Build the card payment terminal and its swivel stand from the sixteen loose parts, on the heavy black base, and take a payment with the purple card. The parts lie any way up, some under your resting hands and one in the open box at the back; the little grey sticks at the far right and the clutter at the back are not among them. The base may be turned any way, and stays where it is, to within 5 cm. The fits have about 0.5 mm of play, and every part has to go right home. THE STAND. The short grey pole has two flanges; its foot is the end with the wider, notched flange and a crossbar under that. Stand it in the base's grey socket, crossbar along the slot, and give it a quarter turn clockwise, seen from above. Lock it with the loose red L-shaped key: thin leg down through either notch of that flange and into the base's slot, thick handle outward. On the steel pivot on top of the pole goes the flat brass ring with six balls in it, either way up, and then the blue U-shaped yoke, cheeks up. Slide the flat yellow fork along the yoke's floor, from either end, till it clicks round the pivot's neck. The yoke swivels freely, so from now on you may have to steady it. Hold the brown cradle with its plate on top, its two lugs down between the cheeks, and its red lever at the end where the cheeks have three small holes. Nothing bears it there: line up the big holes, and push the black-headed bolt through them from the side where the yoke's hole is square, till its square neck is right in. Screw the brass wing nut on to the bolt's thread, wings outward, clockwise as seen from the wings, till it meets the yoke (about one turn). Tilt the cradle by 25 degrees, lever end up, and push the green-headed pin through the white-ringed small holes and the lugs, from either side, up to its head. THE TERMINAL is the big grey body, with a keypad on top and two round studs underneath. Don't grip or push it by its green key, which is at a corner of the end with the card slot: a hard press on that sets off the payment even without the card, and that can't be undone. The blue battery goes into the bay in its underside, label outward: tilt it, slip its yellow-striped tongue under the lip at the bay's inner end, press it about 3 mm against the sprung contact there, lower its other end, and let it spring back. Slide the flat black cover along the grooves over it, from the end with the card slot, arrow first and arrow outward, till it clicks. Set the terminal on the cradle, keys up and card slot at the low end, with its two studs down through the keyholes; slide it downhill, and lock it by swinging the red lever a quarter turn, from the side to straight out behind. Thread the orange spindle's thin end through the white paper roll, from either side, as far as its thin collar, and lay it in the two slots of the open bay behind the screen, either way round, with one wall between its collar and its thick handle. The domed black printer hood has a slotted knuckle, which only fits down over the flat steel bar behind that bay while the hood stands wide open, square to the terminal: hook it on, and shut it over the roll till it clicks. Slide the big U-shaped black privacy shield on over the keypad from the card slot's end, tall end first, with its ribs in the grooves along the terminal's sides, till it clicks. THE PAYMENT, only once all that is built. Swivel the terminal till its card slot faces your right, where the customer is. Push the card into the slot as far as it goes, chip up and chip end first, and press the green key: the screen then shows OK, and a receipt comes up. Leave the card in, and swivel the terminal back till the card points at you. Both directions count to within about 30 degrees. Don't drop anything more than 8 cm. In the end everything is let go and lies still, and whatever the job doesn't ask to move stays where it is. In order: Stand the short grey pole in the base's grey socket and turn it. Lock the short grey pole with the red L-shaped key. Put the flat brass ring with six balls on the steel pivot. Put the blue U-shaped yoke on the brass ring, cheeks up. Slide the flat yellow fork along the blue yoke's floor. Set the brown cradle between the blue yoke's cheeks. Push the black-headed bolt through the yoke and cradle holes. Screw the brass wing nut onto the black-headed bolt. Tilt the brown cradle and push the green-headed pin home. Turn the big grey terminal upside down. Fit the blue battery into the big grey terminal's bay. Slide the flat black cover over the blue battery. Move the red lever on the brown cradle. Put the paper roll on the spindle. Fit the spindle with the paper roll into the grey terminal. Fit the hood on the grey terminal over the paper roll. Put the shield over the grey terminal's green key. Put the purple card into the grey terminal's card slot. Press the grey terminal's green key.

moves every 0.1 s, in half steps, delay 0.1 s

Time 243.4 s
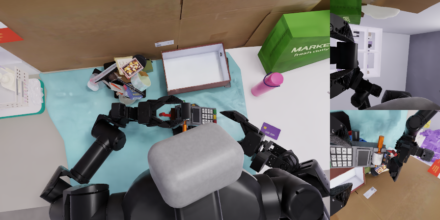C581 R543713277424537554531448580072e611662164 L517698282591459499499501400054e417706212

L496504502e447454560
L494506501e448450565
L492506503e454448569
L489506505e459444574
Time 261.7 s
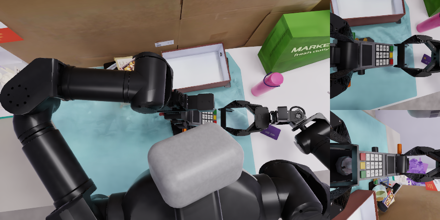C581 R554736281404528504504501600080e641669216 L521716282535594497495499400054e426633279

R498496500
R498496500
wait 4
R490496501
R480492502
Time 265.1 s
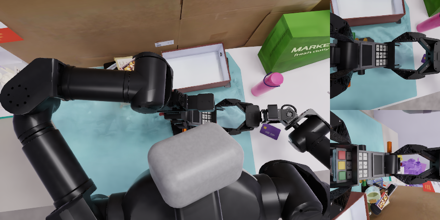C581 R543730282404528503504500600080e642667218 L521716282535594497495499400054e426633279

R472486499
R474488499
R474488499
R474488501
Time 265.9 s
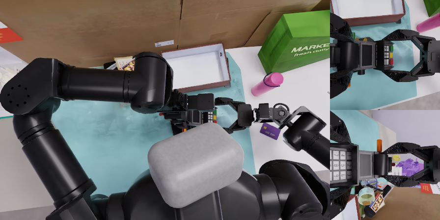C581 R535726282404528503504500600080e642667219 L521716282535594497495499400054e426633279

hold
R498500500
R494500499
R494498499
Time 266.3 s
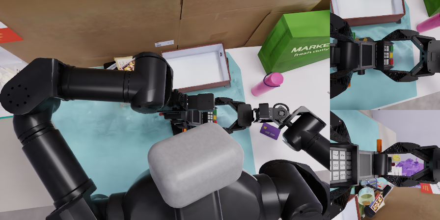C581 R535726282404528503503500600080e642668219 L521716282535594497495499400054e426633279

R492496499
R492496499498498500490
R494496497
R494494497
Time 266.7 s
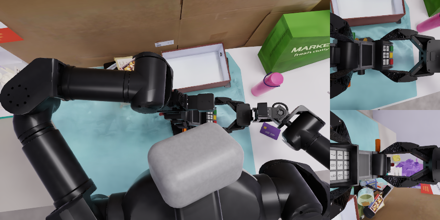C581 R534725282404529503503500600080e642668219 L521716282535594497496499400054e426633279

R492494499498504502490
R490494499502506504490
R494496499
R496494500
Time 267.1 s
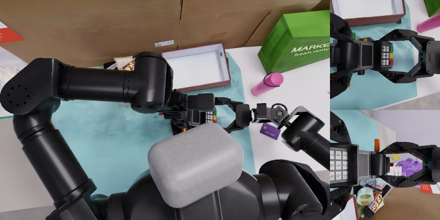C581 R533725282404528504504500600080e642668219 L521716282535594497496499400054e426633279

R496496500
R496496500
R496496500
R496496500
R496496500
R496496500
R496496500500500502514
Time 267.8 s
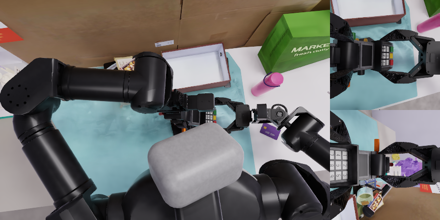C581 R533725282404528505505500600080e641668218 L521716282535594497496499400054e426633279

R496496500500500502511
R498496500500500502510
R500498500500502500505
hold
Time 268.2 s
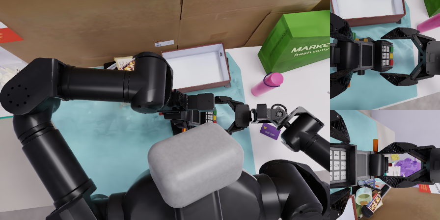C581 R533724282404527505505500600090e641668218 L521716282535594497496499400054e426633279

hold
hold
hold
R534494500
R569484498
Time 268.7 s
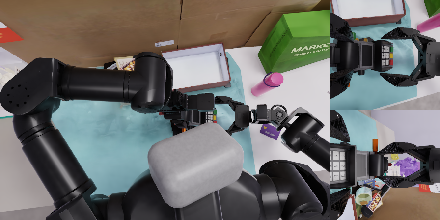C581 R533723281404527505505500600090e642667217 L521716282535594497496499400054e426633279

R601510493497506494500
R616536487495512487500
R606548486496514485500
R590548486496512485500
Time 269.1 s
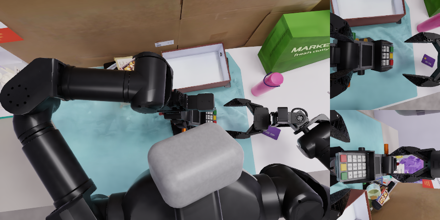C581 R552726280405532508509501600090e642662209 L521716282535594497496499400054e426633279

R570540490497508490479e486504460
R557532492497508492479e488506468
R561532495499508490482
R572538490497508488493
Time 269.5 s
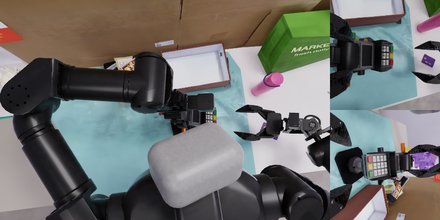C581 R566734277409539513515502599074e640662201 L521716282535594497496499400054e426633279

R566538489497510490500
R553532490497508492500
R560534489497508490500
R572540488497508488500
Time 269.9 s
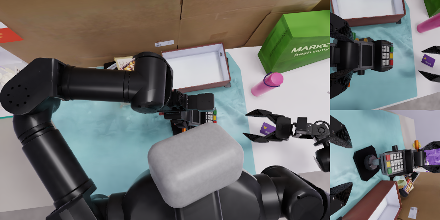C581 R578741276412545517521503598070e638662198 L521716282535594497496499400054e426633279

R568538488497508490500e488512483
R555532490499508492500e490514485
R561532495499508490500
R572538490497510488500
